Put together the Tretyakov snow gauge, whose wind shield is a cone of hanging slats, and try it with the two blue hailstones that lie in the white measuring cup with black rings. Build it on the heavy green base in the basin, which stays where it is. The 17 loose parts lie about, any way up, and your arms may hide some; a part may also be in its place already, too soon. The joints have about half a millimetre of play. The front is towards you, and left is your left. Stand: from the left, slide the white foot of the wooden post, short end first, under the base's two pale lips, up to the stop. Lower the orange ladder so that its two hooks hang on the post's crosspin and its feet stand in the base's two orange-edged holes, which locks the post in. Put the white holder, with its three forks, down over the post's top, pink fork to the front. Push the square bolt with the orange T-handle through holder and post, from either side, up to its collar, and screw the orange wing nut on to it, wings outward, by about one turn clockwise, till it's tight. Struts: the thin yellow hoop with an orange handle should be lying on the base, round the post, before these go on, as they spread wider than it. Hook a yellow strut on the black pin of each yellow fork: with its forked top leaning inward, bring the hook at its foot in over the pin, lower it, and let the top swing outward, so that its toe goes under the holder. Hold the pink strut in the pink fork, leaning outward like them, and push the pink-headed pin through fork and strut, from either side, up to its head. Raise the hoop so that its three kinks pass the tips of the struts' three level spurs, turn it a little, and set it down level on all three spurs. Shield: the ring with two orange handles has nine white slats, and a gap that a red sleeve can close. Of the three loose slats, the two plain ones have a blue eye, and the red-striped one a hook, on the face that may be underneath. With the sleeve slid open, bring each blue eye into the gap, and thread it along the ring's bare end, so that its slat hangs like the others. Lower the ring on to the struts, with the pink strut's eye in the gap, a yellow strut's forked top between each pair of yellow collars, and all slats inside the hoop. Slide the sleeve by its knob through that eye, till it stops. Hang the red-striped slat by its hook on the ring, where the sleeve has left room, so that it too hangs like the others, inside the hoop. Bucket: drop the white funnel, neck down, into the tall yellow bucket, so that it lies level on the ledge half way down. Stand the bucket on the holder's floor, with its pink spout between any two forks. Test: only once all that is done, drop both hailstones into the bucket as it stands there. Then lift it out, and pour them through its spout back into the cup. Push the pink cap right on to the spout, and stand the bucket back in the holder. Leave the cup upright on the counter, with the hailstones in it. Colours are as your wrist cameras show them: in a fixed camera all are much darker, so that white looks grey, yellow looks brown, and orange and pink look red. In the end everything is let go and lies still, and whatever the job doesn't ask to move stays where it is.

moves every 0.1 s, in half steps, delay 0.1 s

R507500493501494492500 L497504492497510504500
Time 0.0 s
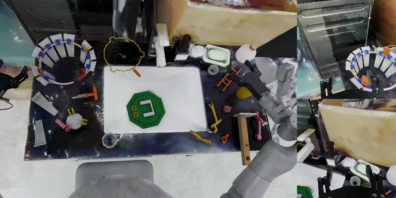C570 R607667341460527588591498542071e600686222 L419672330521529593598499479071e425692203

R514502486500488484500 L494510485495520509500
R529506474499480472500 L480518472490532515500
R536508467500474466500e584432463 L479524462486542518500
R546508462499470460500e590416461 L471526459487546522500
R549518458494470454500 L471528457485548522500
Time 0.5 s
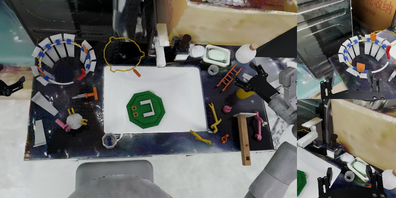C570 R612666336451534580580479557071e610678218 L418675323543539582587507452071e409682201

R547512460496468454500 L471528457483548522500
R547508460499468456500e557418487 L473528457485550522500e411394511
R547504460499468456500e559398475 L475526459485550522500e418386518
R547512458496468454500 L470532455481550525500
R545516458496466454500 L475526461484544520500
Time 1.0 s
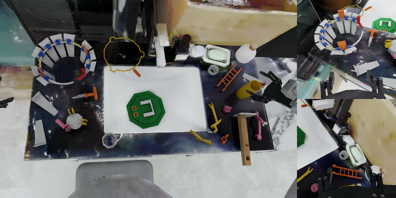C570 R623668326447555565545453576071e626657213 L413682311565558549553512416071e388658203

R545514458497466456500e532394484 L476520467488538520500
R545516456494468454500 L480520472490530517500e468380532
R545522454492468455500 L481516478492524513500e484412532
R543520454495468456500 L486508488495512507500
R543522454495468456500 L492496499
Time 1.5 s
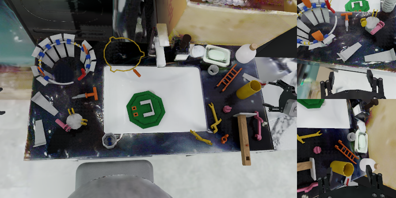C570 R634669316456574551499443582071e632635210 L409687304567570524525509404071e379634211

R537520459493472463500 L498496502
R532516464494474467500
R527514471497480474500
R519510477498484480500
R511504489499492490500 Le498488502
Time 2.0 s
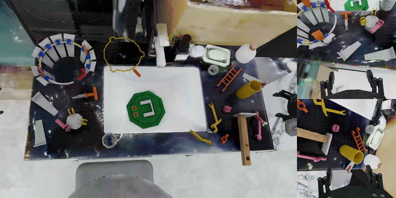C570 R643671307470586541463450579071e633627208 L408687304567571523524509403071e379632212

R501502496 Le498488502
L496498500
hold
hold
hold
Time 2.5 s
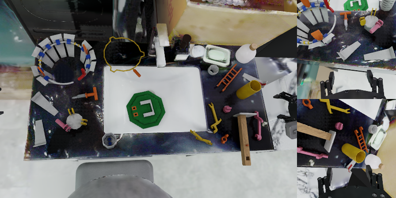C570 R643672306472587540460452578071e633626207 L408687304567571523524509403071e379631212

R481496490503504508460
R462494483508508515460
R443498483512514529465
R432498486515518540484e480536440
R428502489518520544494e476546436
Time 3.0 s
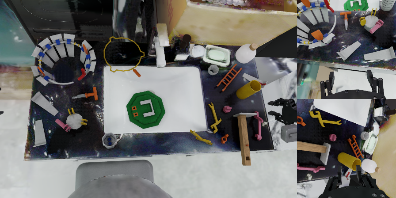C570 R634671304462580547474442577028e630628199 L408687304567570523524509403071e379631212

R423498495520524548500
R423502497518524550500
R425508497516524550500
R427510499512524551500e459556449
R428508501510524551500e454560453
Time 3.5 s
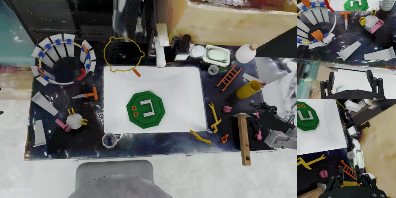C570 R614672303445549567519429568025e623638184 L408687304567570523524509403071e379631212

R427502509511524553500
R424506507509524553500
R424512507504524552500
R423512510501524554500
R421512514497522555500
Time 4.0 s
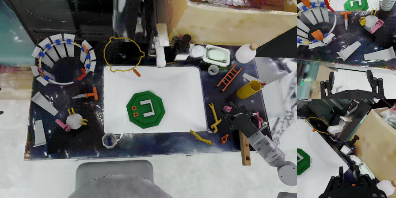C570 R595674306446518582564445554025e612649174 L408687304567570523524509403071e379631212

R419512516493520553500
R416514519486518552500e461546493
R414516521484514552500e464550498
R411514527478512551500
R405520532470508548500
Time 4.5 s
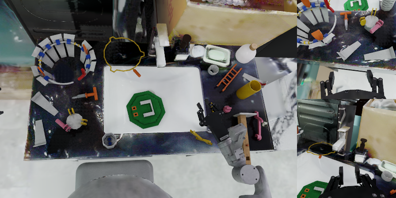C570 R575680310457506590589490544025e604659173 L408687304567570523524509403071e379631212

R396522537462500537500
R395526543457494529500
R393524550456486516500
R394524555454482504500e517576639
R405518562460478487500e507574670
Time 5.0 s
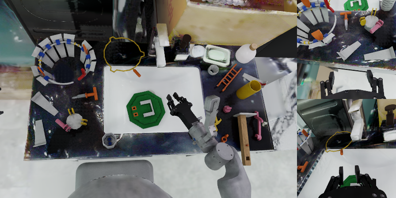C570 R549691319452532581587532539025e606672190 L408687304567570523524509403071e379631212

R416514569465474476500
R428512571472474465500
R437508574479474458500
R441508576483476458500e488462699
R447510575486478455500e516404697
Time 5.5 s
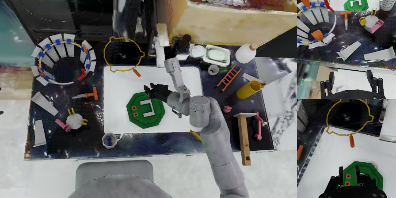C570 R529702332451570552585523547025e602682234 L408687304567570523524509403071e379631212

R484518579492484451500
R496512581496486454500
R492516563501492474500e487426586
R492520549505498489500
R497516523
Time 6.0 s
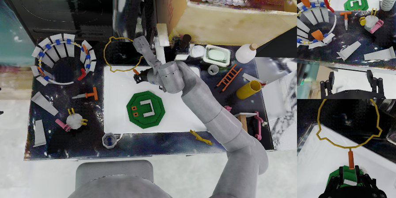C570 R523710347471586541582501557025e601663267 L408687304567570523524509403071e379631212

R499506504
hold
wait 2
R497512510
R494524517
R492524513
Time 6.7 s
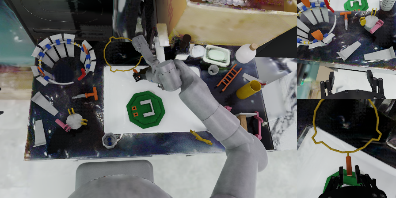C570 R523713349472587541582500557025e600662269 L408687304567570523524509403071e379631212

R491518509e504472518
R493514509e506464519
R506508515
R502506514
R497510508
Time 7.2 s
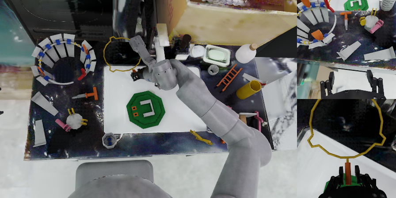C570 R521718352472587541582500557025e599658272 L408687304567570523524509403071e379631212

R495512507e499480512
R495512507e502476514
R505502509
R503498506500500500476
R502500502500500500476
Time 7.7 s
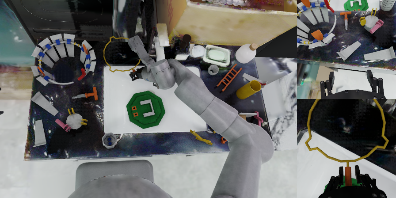C570 R520720353471587541582500557019e599656274 L408687304567570523524509403071e379631212

R502500502500500500487
R502500502500500500490
R502500502500500500490
R504500501500502500490
R504500501
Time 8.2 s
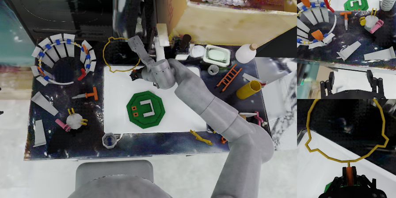C570 R520720353471587541582500557012e599656274 L408687304567570523524509403071e379631212

R504500501
hold
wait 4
R500480500
R500458500
R516452482506496499490
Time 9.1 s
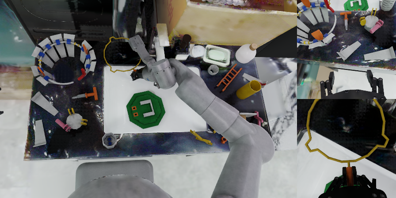C570 R520718353471587540583501556012e601655273 L408687304567570523524509403071e379631212

R533456460512494501490
R560490434514488500490e589466437
R575518420514482500490e598458415
R588538416510474497490
R587546419508470497490
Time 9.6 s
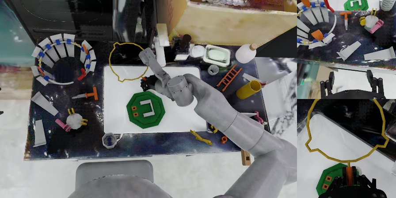C570 R531713340465581547575495566012e616648261 L408687304567570523524509403071e379631212

R589556422501466494490
R589560424497460492490
R587564435491458493490
R590572443487456492490
R576572460485460492490
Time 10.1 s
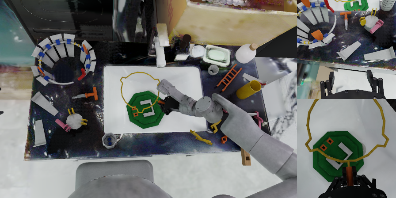C570 R550727320452583530544493589012e628639245 L408687304567570523524509403071e379631212

R565572472483466492490
R533566490489480495490
R510562501498494498490e484536516
R498550498e487534508
R499544492
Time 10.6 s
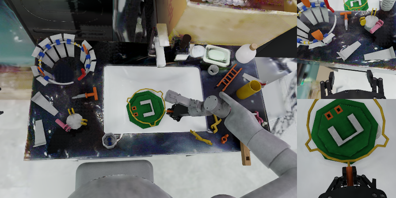C570 R561743316451586513525499597012e626642247 L408687304567570523524509403071e379631212

R500524496
R500510498
R500504500
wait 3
R500510498
R500516498
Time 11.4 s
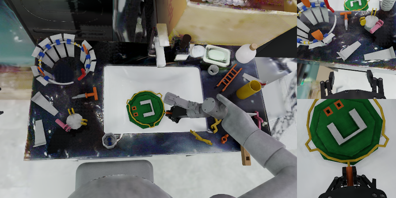C570 R561748315451586513525500597012e625645248 L408687304567570523524509403071e379631212

R500520498
R500518500498500498490
R500516498
R498514498
R500516498
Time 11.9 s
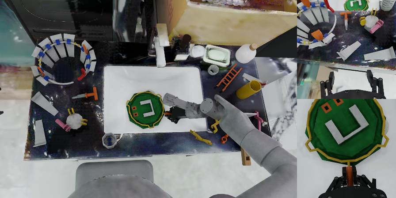C570 R561751315452587512525500597012e624647249 L408687304567570523524509403071e379631212

R500514500
R500508498
hold
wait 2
R500502500500500498514
R500502500500500500510
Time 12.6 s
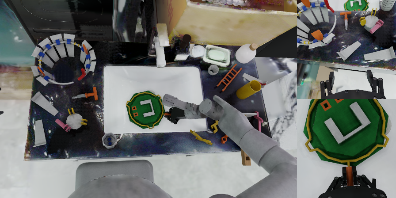C570 R561753315452587512525500597012e623648250 L408687304567570523524509403071e379631212

R498500500500500500507
hold
hold
hold
hold
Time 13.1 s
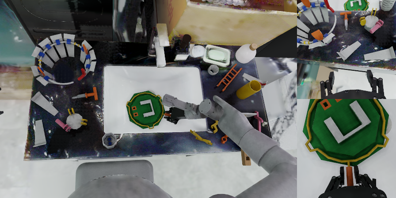C570 R561754315453587512525500597021e623647249 L408687304567570523524509403071e379631212

hold
R508484497
R518468496
R533438494500502502521
R541416493502502502521
R553398485503506506514
R556388477502508514500
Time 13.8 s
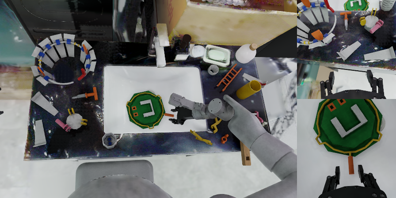C570 R566741312451586512526501597040e628640243 L408687304567570523524509403071e379631212

R567390468502512518500
R574396463502518518500
R583404455502524518500
R585410453502528520500
R592422444502536520500
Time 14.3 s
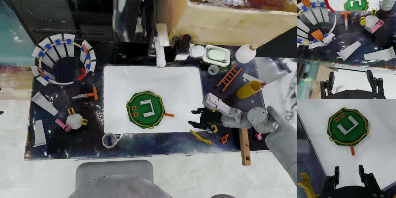C570 R581714303438575522539506592042e633621221 L408687304567570523524509403071e379631212

R597430440504542520500
R601444435506550517500e466402420
R601452435508554515500e457408431
R598474427505556509500
R593482436509558507500
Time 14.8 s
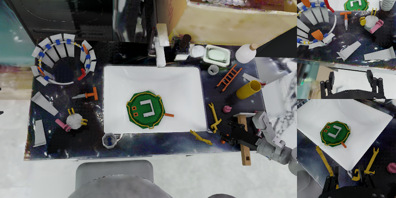C570 R604697289441560553572510569042e627600203 L408687304567570523524509403071e379631212

R585492441512558502500
R582518429504556498500
R581538421503560496500e500476583
R576550418501558494500
R554550449507548495500
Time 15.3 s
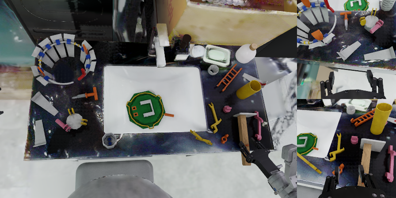C570 R626697276478551583597503524042e623587214 L408687304567570523524509403071e379631212

R542558465509540495500
R518554496504522500500e527558491
R501544524500506502500e516540480
R502512534
R500500516
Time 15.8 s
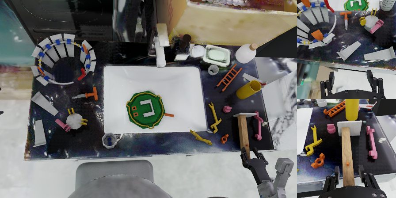C570 R633708273499548588600500501042e628598214 L408687304567570523524509403071e379631212

hold
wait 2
R502506514
R501514524
R497512527
R497510523
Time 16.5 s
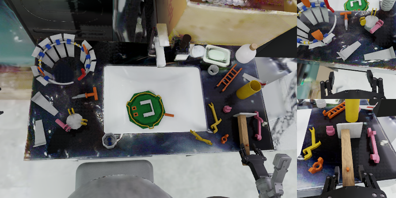C570 R634710277500547588600500501042e629600214 L408687304567570523524509403071e379631212

R498508518e502512486
R498508516e502512484
R502502518
R500504516
R499508512
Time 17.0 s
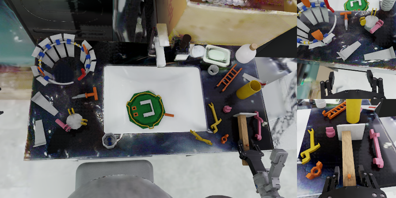C570 R633712281499547588600500501042e630603212 L408687304567570523524509403071e379631212

R498506514
R499504510502500500460
R499500504502500500460
R500500502500500500472e499502492
R500500500500500500478
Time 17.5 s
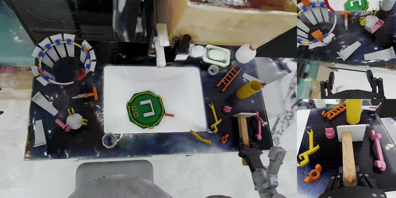C570 R633713283500546589600500501024e630604213 L408687304567570523524509403071e379631212

R500500500500500500478
R500500500500500500478
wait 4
R500478500
R500456500
R473444524508488501490
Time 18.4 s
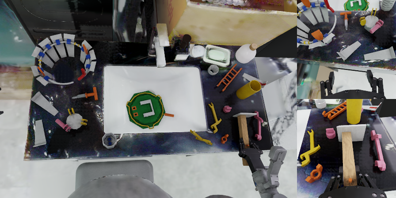C570 R633711283499547588600500501024e630603211 L408687304567570523524509403071e379631212

R445450541512474502490
R414460555517460504490
R403466560520454502490
R395470559524450499490
R392470556524450499490
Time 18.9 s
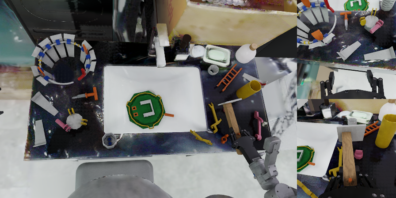C570 R614701293471536589595499531024e629602210 L408687304567570523524509403071e379631212

R397470547524450497490
R400468541523448493490
R405470532523448489490
R408472525523450487490
R407476516522450485490
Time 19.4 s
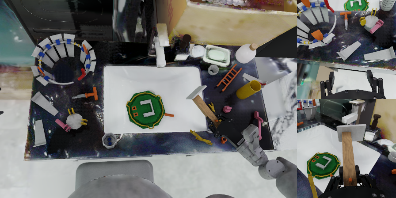C570 R588695302434524571569484570024e632611215 L408687304567570523524509403071e379631212

R402480508520450485490
R403482502520450483490
R405484498522450479490
R413486495523454477490
R419488494523454477490
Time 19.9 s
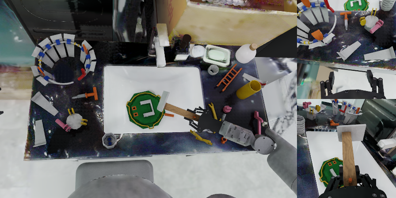C570 R564692302413529539526461588024e633618219 L408687304567570523524509403071e379631212

R431490496525456475490
R438492502527458472490
R449492508529462472490
R455490514531464472490
R462490521535466470490
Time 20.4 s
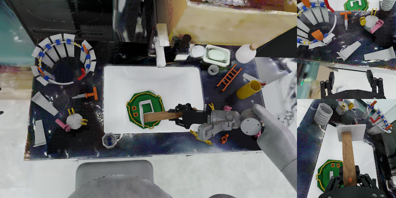C570 R550693301413548514480441579024e633625226 L408687304567570523524509403071e379631212

R467488528536468467490
R464488535536470469490
R460488537537468471490
R445496529535464473490
R432502523531460476490
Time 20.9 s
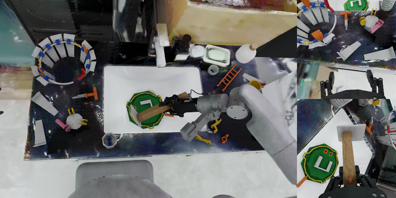C570 R543693308429569509442434547024e631631236 L408687304567570523524509403071e379631212

R433508514529458474490
R443510515529460472490
R464518517528464468490e465540561
R478528517528466464490e464538553
R487550512528474462490
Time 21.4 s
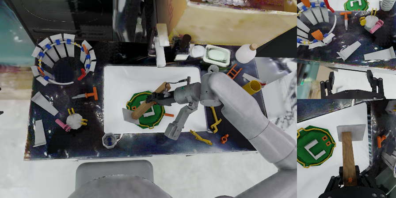C570 R533698314449586509414449506024e624640252 L408687304567570523524509403071e379631212

R493566507527478458490
R484566502529482460490
R472564501534484464490
R455552495536484469490
R442542491537484475490
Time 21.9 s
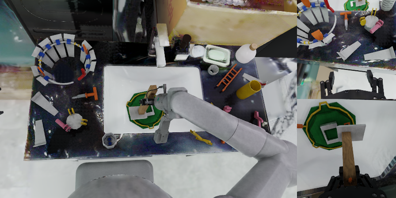C570 R531713319481593533403487482024e616648262 L408687304567570523524509403071e379631212

R450540486527486487490e465522527
R464544482516490496490e480512515
R489536495508496499490
R499534494
R506524497
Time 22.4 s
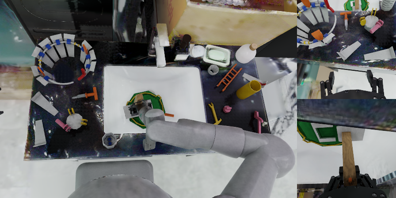C570 R524723318486586549404500473024e609653266 L408687304567570523524509403071e379631212

R504510498
hold
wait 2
R502504502
R504506503
R508504503
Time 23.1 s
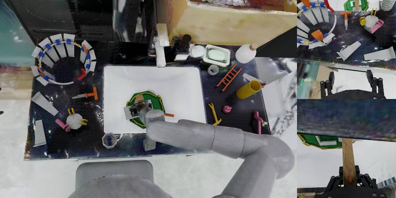C570 R524725318486587548404499473024e610654265 L408687304567570523524509403071e379631212

R510504503
R510502503
R510502501
R510500501e508484501
R510500501e506482503
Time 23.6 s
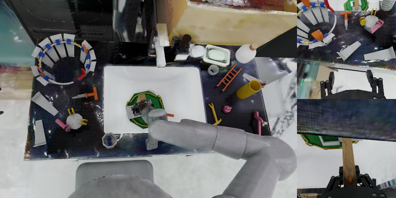C570 R526726318486587548404499473024e611653264 L408687304567570523524509403071e379631212

R508500501
R504500501
hold
hold
R500500500500500500514 L515488488498500500460
